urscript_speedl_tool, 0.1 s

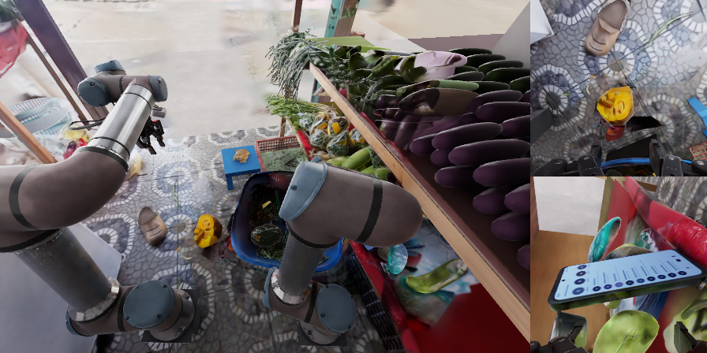R 442 727 418, 75 32 -58, -28 95 17, 88. L -417 612 651, 25 95 -20, 30 12 95, 52. Camera 1163, 2 77 64, 100 -3 0

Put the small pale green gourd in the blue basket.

speedl(in_tool([0.000, 0.000, 0.000, 0.00, 0.00, 0.00]), a=5) # right
rq_move(0) # right
speedl(in_tool([0.000, 0.000, 0.000, 0.00, 0.00, 0.00]), a=5) # left
rq_move(102) # left
